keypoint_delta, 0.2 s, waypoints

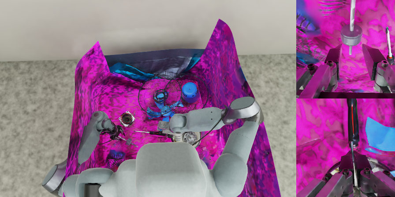R 117 1488 256, -13 99 1, 10 1 100, 4. L -157 1486 225, 33 93 -18, 47 0 88, 29. Camera 1583, 0 95 31, 100 0 0

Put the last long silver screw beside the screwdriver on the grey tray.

R530500479496500504501501494 L500500500502500505498500497
